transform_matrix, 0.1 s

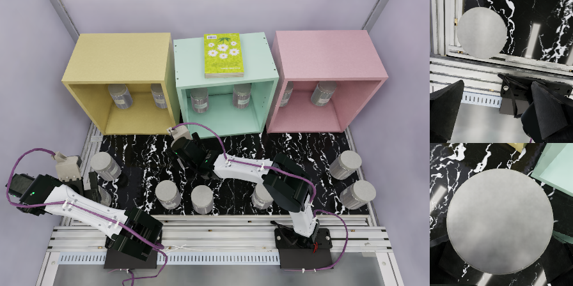R 302 131 98, 67 44 -60, 56 -83 3, 81. L 90 429 184, 47 7 -88, 15 -99 1, 86. Camera -144 4 974, 49 1 -87, 0 -100 -1
right matrix: 0.484 0.563 0.670 0.302 0.355 -0.826 0.438 0.131 0.800 0.025 -0.600 0.098; gripper: 0.081
left matrix: 0.868 0.154 0.473 0.090 0.139 -0.988 0.066 0.429 0.477 0.009 -0.879 0.184; gripper: 0.086

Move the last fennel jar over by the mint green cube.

right matrix: 0.458 0.496 0.737 0.316 0.266 -0.868 0.419 0.146 0.848 0.005 -0.530 0.101; gripper: 0.049
left matrix: 0.803 0.293 0.519 0.084 0.244 -0.956 0.162 0.434 0.544 -0.003 -0.839 0.183; gripper: 0.087
